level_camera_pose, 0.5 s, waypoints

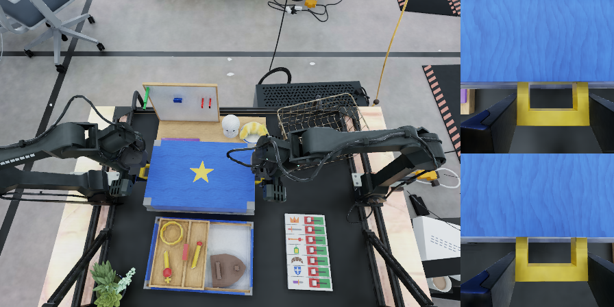R 92 741 265, -42 91 2, 4 0 100, 50. L -267 738 278, 43 90 -1, -4 1 -100, 50. Camera 910, 0 91 42, 100 0 0
R523685316458591502504500600050 L433684320543590499496501400050

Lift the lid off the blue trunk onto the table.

R523707319458591502504499600010 L433707323542591500496501400009
